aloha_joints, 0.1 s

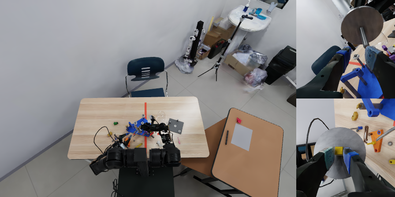R joints 10 8 -11 93 74 -13 -73, 275 38 202, 18 89 -42, 0 -43 -90, 12. L joints 5 -44 42 68 -3 16 -70, 228 117 181, 62 -74 24, -51 -62 -59, 21. Camera -172 -30 1359, 53 0 -85, -1 -100 -1
[0.095, -0.760, 0.733, 1.192, -0.060, 0.275, -1.230, 0.23, 0.168, 0.145, -0.196, 1.620, 1.290, -0.231, -1.266, 0.13]

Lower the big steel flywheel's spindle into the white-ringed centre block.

[0.203, -0.870, 0.709, 1.382, -0.149, 0.239, -1.045, 0.24, 0.236, 0.180, -0.242, 1.594, 1.225, -0.131, -1.264, 0.00]
